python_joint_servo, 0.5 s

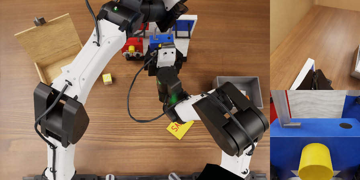R joints 33 113 39 63 30 5, 434 -63 129, 98 5 -18, 5 -100 1, 76. L joints -30 120 116 -31 32 21, 461 -113 300, 35 -81 -47, -92 -39 0, 0. Camera 12 24 910, 33 0 -94, -2 -100 -1
right.servo_j([0.584, 1.981, 0.677, 1.098, 0.521, 0.090])
right.gripper.move(0.076)
left.servo_j([-0.517, 2.093, 2.024, -0.535, 0.559, 0.359])
left.gripper.move(0.000)

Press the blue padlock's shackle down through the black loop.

right.servo_j([0.519, 1.973, 0.673, 1.089, 0.510, 0.093])
right.gripper.move(0.060)
